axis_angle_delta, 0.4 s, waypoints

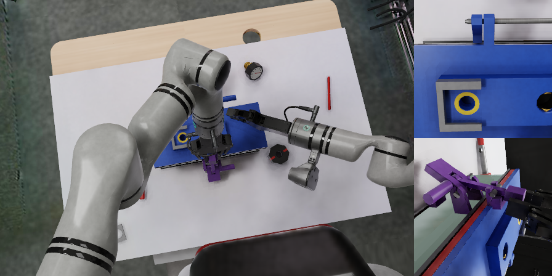R 346 -61 147, 49 78 -39, 12 39 91, 19. L 269 3 130, -28 -1 -96, 1 -100 1, 24. Camera 155 35 984, 18 -3 -98, -17 -98 0

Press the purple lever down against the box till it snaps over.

right position: 0.0 0.0 0.0; gripper: 1.8
left position: 0.9 0.3 2.8; rotation: 0.10 -0.95 0.29 0.7; gripper: 2.3
